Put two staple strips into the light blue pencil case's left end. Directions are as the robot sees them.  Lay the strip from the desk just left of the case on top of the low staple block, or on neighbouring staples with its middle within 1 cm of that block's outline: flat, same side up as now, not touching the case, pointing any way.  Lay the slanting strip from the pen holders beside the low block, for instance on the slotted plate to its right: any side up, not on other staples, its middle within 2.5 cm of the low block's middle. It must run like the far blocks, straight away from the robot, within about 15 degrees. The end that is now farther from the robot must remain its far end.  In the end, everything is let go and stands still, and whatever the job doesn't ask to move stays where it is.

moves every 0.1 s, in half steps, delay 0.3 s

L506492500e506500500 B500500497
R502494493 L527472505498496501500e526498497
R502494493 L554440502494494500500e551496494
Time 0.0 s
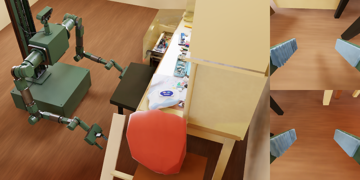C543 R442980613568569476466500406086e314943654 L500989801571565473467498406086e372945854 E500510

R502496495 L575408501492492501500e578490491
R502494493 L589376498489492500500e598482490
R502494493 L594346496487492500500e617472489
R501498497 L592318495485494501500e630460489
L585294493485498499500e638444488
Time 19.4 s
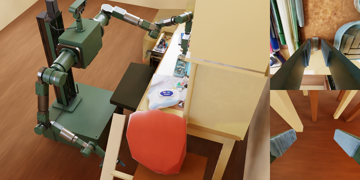C543 R478967546567570475466499406086e355882582 L589823697500600500467500406022e542799744 E500510

L500500500500500500485
L500500500500500500485
hold
hold
hold
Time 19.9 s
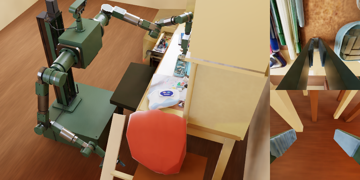C543 R478967546567570475466499406086e355882582 L589824697500600500467500406011e542798745 E500510

L500500500500500500504
L500496500
L500490500
L500480500e503476509
L500474500e506470511
L499470498500502500500
L500472494500506500500
L499476485500508500500
L496482478500508500500
L495490474500508500500
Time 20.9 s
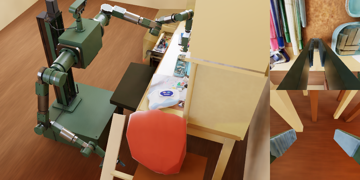C543 R478967546567570475466499406086e355882582 L590819697500600500466500406011e543794745 E500510

L494494472500510500500
L494496472500510500500
L494496472500510500500
L496496472500510500500
L495496470500510500500
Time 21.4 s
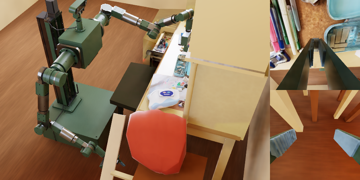C543 R479967546567570475466499406086e355881582 L589816692501600500459501409011e540794734 E500510

L496498482
L497496486500504500500
L498496482500506500500
L499496485500506500500
L496496484500506500500
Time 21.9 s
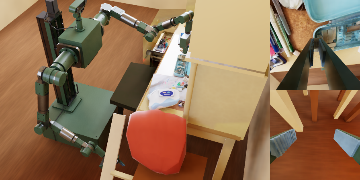C543 R478966546567570475466499406086e355880582 L588815685501600501452501412011e535794723 E500510

L496496484500506500500
L498496484
L500496489500504500500
L498498490
L498498490500504500500
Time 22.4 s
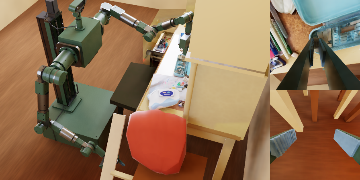C543 R478966546567570475466499406086e355879582 L587815682501600501448501415011e534792721 E500510

L498498488
L498498490500504500500
L498496490e500486500
L500496494
R502496499 L501498496
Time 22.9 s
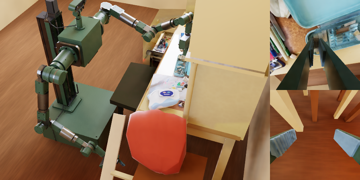C543 R478966546567570475466499406086e356878582 L587814679501600500445501417011e533791718 E500510

L500500494500502500500
R500504500 L499502492
R500504500 L499502492500504500500
L499502492
L498500494
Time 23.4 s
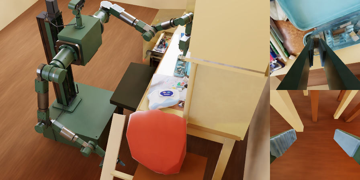C543 R478966547567570475466499406086e357876581 L587814677501600500444501417011e533790718 E500510

L500502500
L501506504
L501508504
L501504504
hold
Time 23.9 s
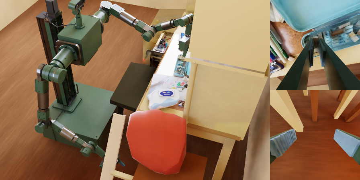C543 R478966546567570475466499406086e357876581 L587815676501600500442500418011e532790717 E500510

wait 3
L497502499
L497506497501500502500
L497510499
L500510500
L500506500
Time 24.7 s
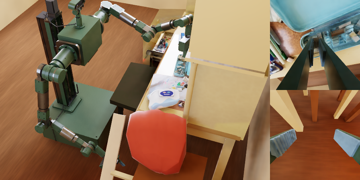C543 R478966546567570475466499406086e357876581 L586816676501600500442500418011e532791717 E500510

Le507498514
L500500500500500500519e507496514
L501500502500500500519
L501500502500500500509
hold
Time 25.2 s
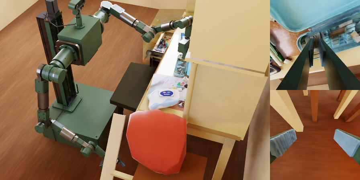C543 R478966546567570475466499406086e357876581 L585818675500600500441500419021e532792718 E500510

hold
hold
L500494500
L500488500
L497484492500498500500
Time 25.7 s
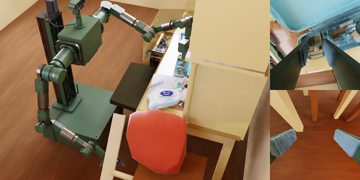C543 R478966546567570475466499406086e357876581 L586818675500600500442500419030e533791718 E500510

L492484484500496500500
L488490479500486500500
L487494475500478500500e497490492
L487498475500474500500e498492494
L487498477500472500500
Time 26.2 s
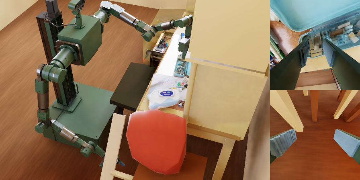C543 R478966546567570475466499406086e357876581 L585816674500600501445501416030e533789718 E500510

L487498475500470500500
L487498475500468500500
L487500475500466500487
L487498475500466500487
L492498484500482500494
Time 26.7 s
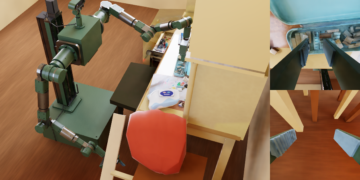C543 R478966546567570475466499406086e357876581 L582816668500600501469501405030e530788714 E500510

L493498486500482500500
L491500482500474500500
L492500484500480500500
L493498486501482502500
L493498486501480502500e503490501
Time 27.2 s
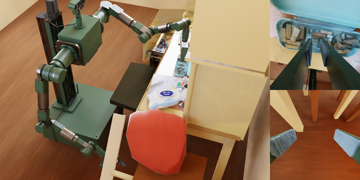C543 R478966546567570475466499406086e357876581 L579816663500600500497500400017e527788708 E500510

L492496484500482500500e503496503
L495500491500488500500
L495498491500490500500
L494498489500488500500
L496498489500488500500
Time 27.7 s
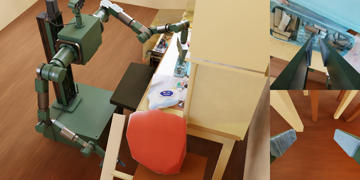C543 R478966546567570475466499406086e358875580 L577816658499600500512500401017e525787706 E500510

L497500491500490500500
L497500491500492500500e504496505
L496498495e507496508
L499500496500494500500
L498502494500492500500
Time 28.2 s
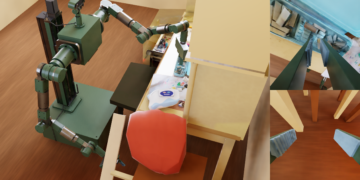C543 R478966547567570475466499406086e358875580 L576816656500600500523500403017e524787705 E500510

L497502492500492500500
L495504493501492502500
L495502493500492500500
L498500494e509496512
L500504500e515496518
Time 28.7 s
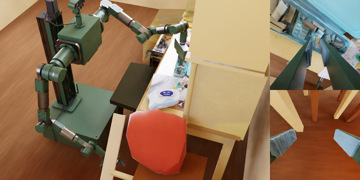C543 R478966546567570475466499406086e358875580 L575816655500600500529501404017e525786705 E500510

L501506502
L502506506
L501504502
Le508494510
Le508492510
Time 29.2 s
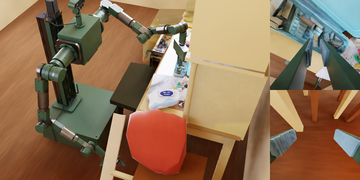C543 R478966546567570475466499406086e358875580 L575817654501600500530500405017e525787706 E500510

hold
hold
hold
L501504502501496502500
L503510503503492501500
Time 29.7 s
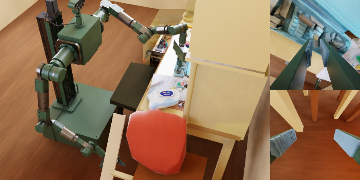C543 R478966546567570475466499406086e358875580 L574818654500600500530500405017e526787707 E500510

L503512501
L500512500
L500510500e510506516
L500510500e512502517
L501506502
hold
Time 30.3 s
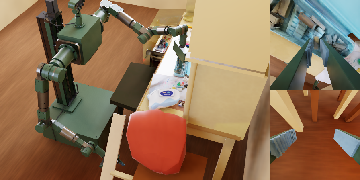C543 R478966546567570475466499406086e358875580 L575820654500600501534501406017e526788707 E500510

L500500500498500501490
L500500500500500500490
hold
hold
hold
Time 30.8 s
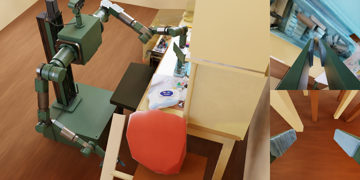C543 R478966546567570475466499406086e358875580 L575821654500600501534501406011e528788709 E500510

L500494500500500500504
L500488500
L501482502500504500500
L504476505500510500500e500484500
L507480512500516500500e499492498
L508484516500520500500
L510490522500524500500
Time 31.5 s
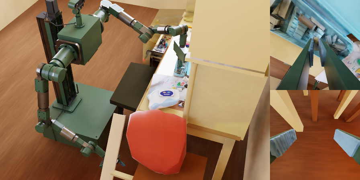C543 R478966546567570475466499406086e358875580 L576819655500600501530501405011e528787709 E500510

L510494522500526500500
L507498512500514500500
L507498512500514500500e514496520
L508496516500522500500e515496524
L510498516500518500500
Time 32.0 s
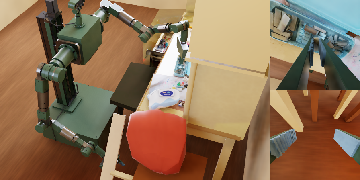C543 R478966546567570475466499406086e358875580 L578816659500600500512500401011e528786710 E500510

L507498512500514500500
L507496514500516500500
L507496514500516500500
L505498509500512500500
L505498509500510500500
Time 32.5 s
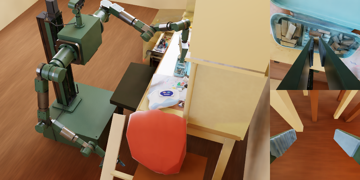C543 R478966546567570475466499406086e357875580 L579816662500600500496500400011e531786714 E500510

L503498509500510500500
L503498509500510500500
L505498509500510500500
L505498509500508500500
L502498506
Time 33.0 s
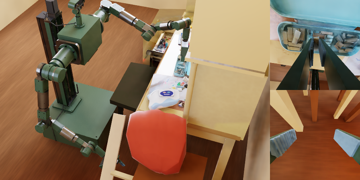C543 R478966546567570475466499406086e357875580 L581815665500600500485500401011e532786716 E500510

L502500506502506499500
L502502506502508499500
L503502508500508500500
L505502509500508500500
L505502507500506500500
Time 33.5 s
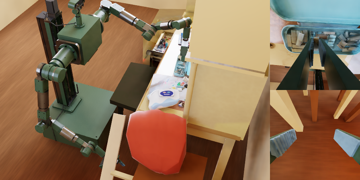C543 R478966546567570475466499406086e357875580 L582815666501600500478501402011e533786717 E500510

L502504506
L502508506
L501508504e507502514
L501504502e507498512
hold
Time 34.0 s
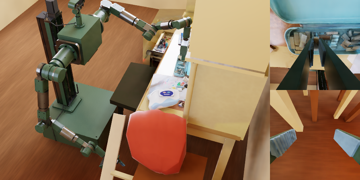C543 R478966546567570475466499406086e357875580 L582816668501600500474500403011e534787719 E500510

hold
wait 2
L501504502500504500500
L500506500500508500500
L500506500
L500506500
